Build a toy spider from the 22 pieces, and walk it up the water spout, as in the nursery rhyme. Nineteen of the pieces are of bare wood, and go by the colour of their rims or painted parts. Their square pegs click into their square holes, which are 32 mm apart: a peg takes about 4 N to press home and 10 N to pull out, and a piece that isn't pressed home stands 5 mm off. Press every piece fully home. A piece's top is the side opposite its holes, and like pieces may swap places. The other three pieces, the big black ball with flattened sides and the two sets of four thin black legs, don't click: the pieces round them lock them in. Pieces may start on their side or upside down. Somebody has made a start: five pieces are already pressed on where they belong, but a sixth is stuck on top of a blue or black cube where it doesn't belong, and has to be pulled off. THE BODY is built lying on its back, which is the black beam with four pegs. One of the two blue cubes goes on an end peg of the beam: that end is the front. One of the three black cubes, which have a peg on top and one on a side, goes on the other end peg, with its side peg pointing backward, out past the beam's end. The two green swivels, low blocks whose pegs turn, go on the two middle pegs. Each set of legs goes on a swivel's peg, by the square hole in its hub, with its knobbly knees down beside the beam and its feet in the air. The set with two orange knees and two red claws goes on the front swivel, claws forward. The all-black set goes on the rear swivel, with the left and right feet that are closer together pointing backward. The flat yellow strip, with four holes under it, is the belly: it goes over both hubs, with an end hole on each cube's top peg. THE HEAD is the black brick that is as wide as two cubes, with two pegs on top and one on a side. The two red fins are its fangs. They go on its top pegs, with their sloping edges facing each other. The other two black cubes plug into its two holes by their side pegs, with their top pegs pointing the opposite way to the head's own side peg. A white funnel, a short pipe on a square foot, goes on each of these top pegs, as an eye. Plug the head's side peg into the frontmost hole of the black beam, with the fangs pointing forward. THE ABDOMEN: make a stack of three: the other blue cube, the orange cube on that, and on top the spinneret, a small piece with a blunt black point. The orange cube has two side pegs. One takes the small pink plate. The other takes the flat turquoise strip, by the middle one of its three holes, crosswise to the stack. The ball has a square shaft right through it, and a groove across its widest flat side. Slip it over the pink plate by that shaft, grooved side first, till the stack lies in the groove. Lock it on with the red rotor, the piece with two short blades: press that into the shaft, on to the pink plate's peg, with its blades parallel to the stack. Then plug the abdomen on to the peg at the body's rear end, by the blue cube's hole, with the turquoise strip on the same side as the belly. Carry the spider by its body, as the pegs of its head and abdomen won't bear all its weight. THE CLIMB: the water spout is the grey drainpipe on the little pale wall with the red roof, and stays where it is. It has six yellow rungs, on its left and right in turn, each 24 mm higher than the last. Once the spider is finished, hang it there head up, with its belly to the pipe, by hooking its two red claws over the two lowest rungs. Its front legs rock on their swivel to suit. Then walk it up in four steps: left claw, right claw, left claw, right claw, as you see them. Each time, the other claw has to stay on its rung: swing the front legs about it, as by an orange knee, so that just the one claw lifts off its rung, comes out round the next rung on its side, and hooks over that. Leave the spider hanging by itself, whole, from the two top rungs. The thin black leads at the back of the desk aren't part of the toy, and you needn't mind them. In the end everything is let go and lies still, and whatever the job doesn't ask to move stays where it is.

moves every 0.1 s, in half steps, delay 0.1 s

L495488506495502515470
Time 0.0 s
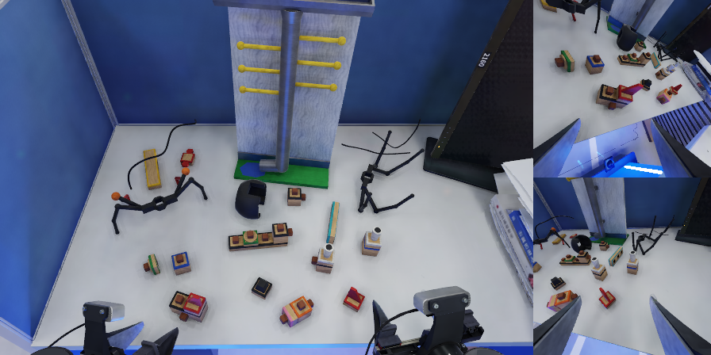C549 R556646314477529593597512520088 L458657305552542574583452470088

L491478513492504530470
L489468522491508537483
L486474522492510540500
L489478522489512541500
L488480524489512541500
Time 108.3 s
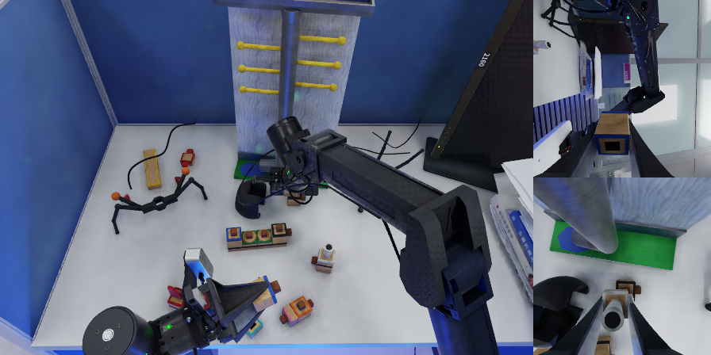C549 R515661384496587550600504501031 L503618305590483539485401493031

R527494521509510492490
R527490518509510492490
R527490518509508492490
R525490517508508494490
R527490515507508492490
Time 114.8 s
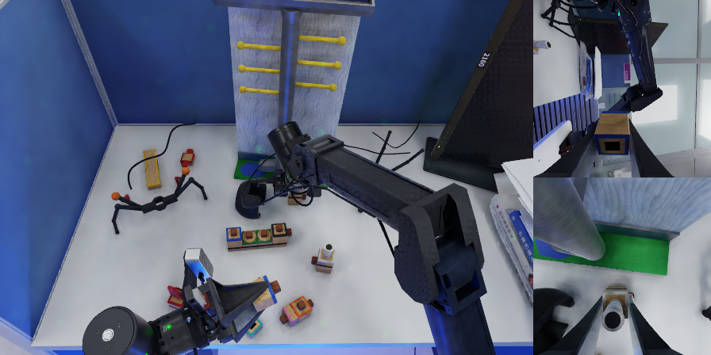C549 R519665387502585552600499497031 L503618305590483539485401493031

R517586441467496490490
R517588441467496490490
R512560455476496495490
R508532472486498498490
R503514484493498499490
R500494497500500503490
R501500496
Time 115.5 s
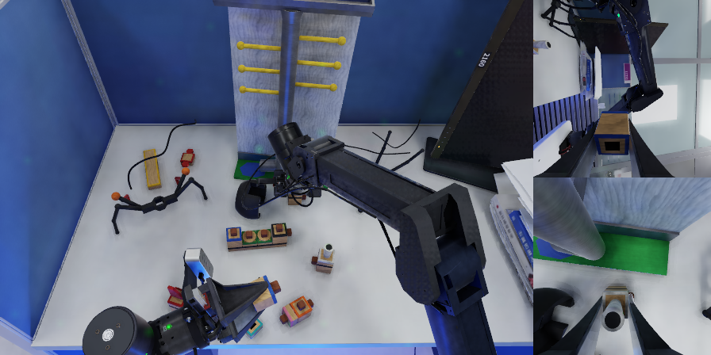C549 R519665387502585553600499497031 L503618305590483539485401493031

R502502494
R501502493
R501502493
R501504493
R501502493
R502502494
R501502493
R501502493
R501502496
R501504496
R501502496
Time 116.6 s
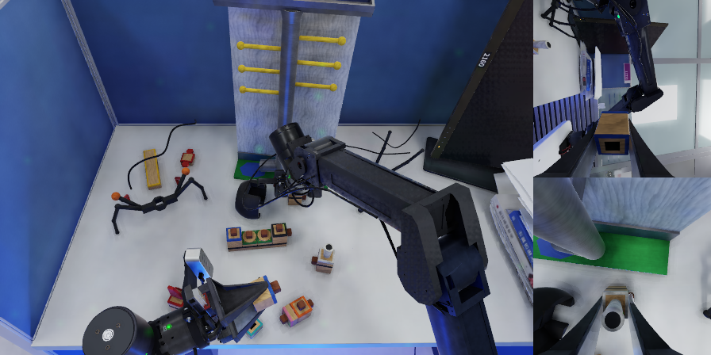C549 R519665386501585553600500497031 L503618305590483539485401493031

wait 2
R505522485488498495490
R509544471480496493490
R513566461474496491490
R516588448465496488490
R519610435459496486490
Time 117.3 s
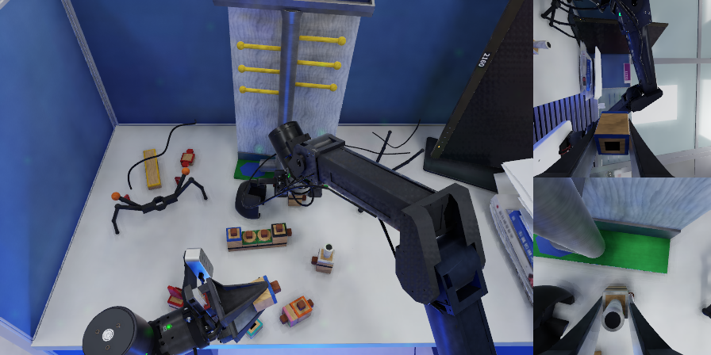C549 R519665386502586550600499498031 L503618305590483539485401493031

R524628423453494484490
R522618426456494486490
R522612429458494487490
R520610430459494489490
R520610430459496489490
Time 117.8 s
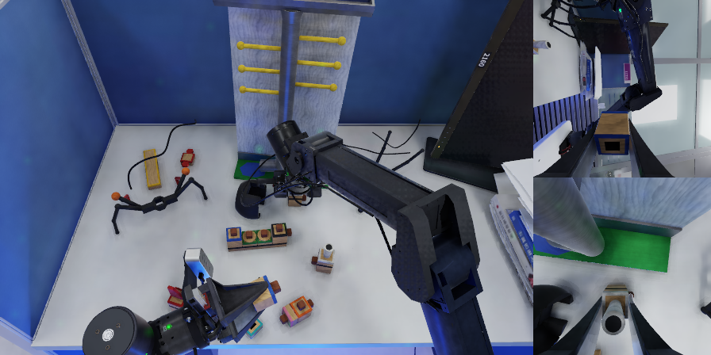C549 R519665386503587549600498498031 L503618305590483539485401493031

R515574449474496493490
R509536471486498498490
R504508490496498502490
R498484506506500505490
R499492502
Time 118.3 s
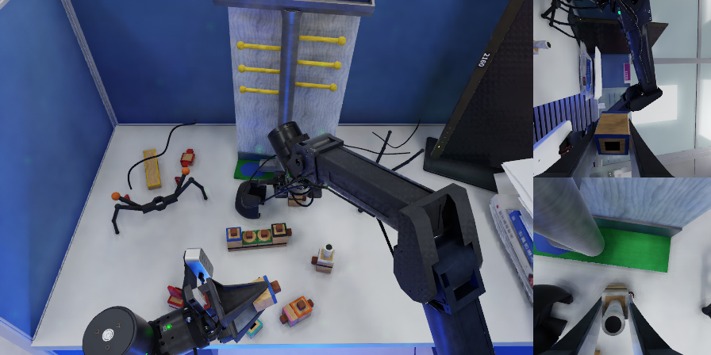C549 R519665385502587550600499498031 L503618305590483539485401493031

R500496503
R500498506
R500498506
R500498506
R500498506
R500498506
R500498506
R500498506
R500498506
R499498504
R499498504
R499498504
R499496504502500501514 L480502493
R500496503503500503505 L461504487
R499476492502500501525 L452486488
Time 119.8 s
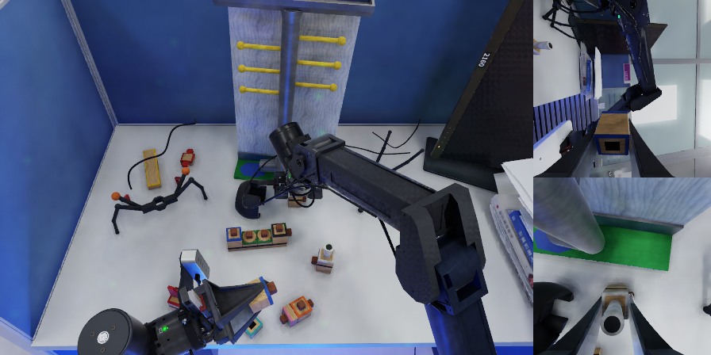C549 R519666385501587548600500498035 L501618305590483540485401492031

R500452484503502500519 L451470492
R493424478503496497512 L456470493
R487414473501490496500 L461484490495504503490
R490430475500490494500 L472494489495504503490
R485446463494480492500 L469490484495502503490
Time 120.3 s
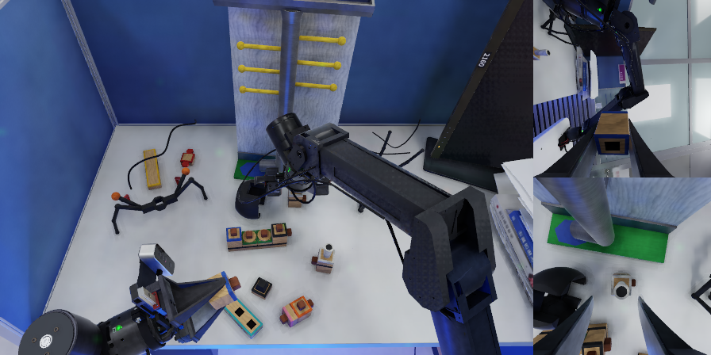C549 R517656380499588547600500502058 L489610303590481540484402491031

R478454449489470488500 L459486480495502503490
R469464438488462487500 L475494486495502503490
R470474437488462487500 L494508495495504503490
R474484438488462487500 L503508500
R477486438488462490500
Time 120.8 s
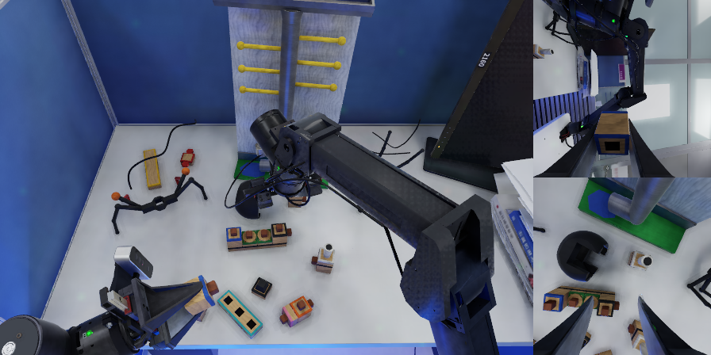C549 R510651367496593536596494527058 L483608301590483540485401492031

R477486438488460490500
R478488436488460490500
R481492433488460490500
R484492433488460490500
R485492434487462491500
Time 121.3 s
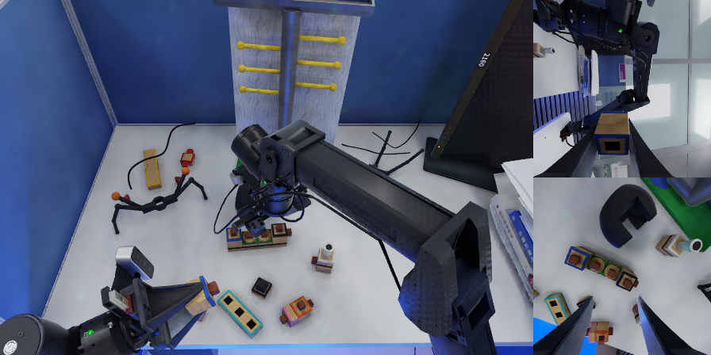C549 R504651352494597522582492556058 L483608301590483540485401493031

R487494433487462491500
R489498433487460491500
R489502433488460492500
R493518444490466494500
R497526458493474496500
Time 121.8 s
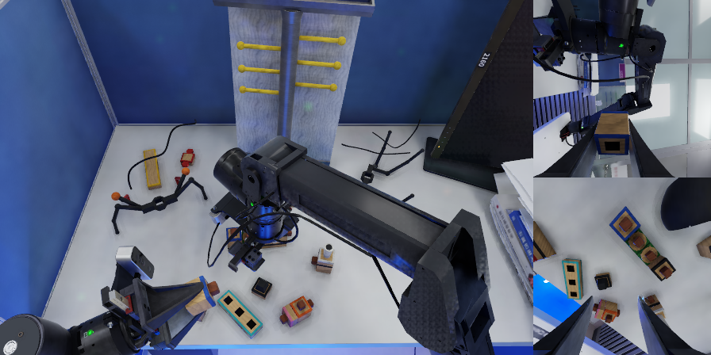C549 R501654336495600508561497579058 L483608301590483540485401493031

R498524472496480499500
R494514482497486500500
R495510490502490501500
R498512493502494501500
R500510497
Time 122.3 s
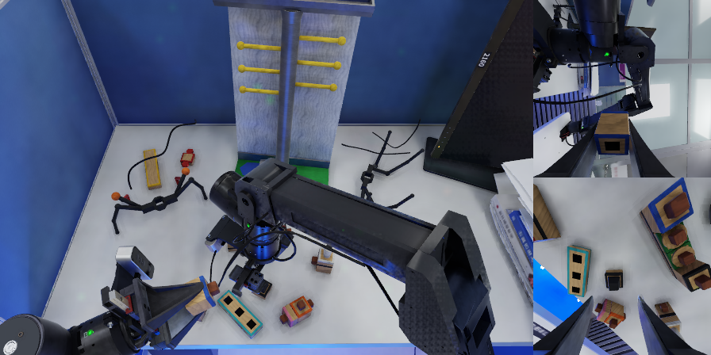C549 R501661329497600502551500586058 L483608301590483540485401493031

R498506499503496500500
R498504499
R500506497
R500508497503496500500
R498504499
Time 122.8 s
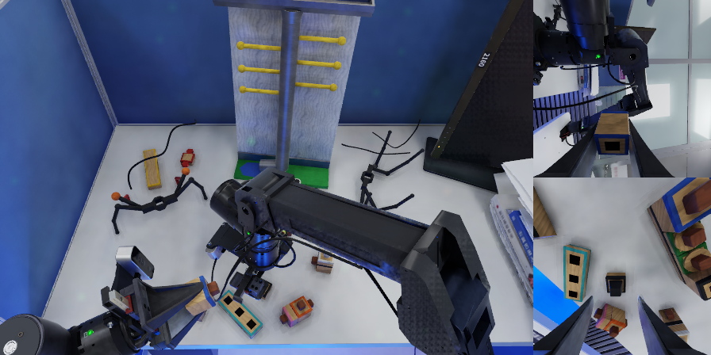C549 R501664328497600501550500587058 L483608301590483540485401493031

hold
R500494503
R502494501
R502494501
R500494500
R502496501
R502496501
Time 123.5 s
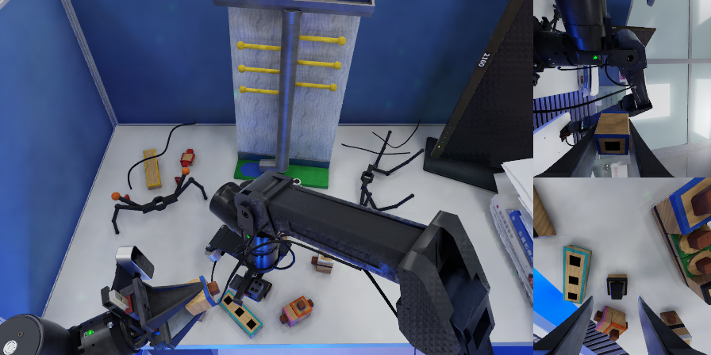C549 R500665328496600502549500587058 L483608301590483539485401493031

hold
hold
hold
R500514500
R498528499
R497524500
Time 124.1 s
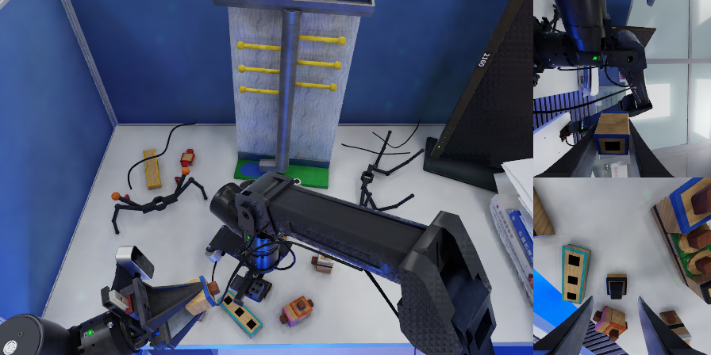C549 R500666328497600502549500587058 L483608301590483539485401493031

R496524502
R499526502
R500526500
R499524502
R499518502
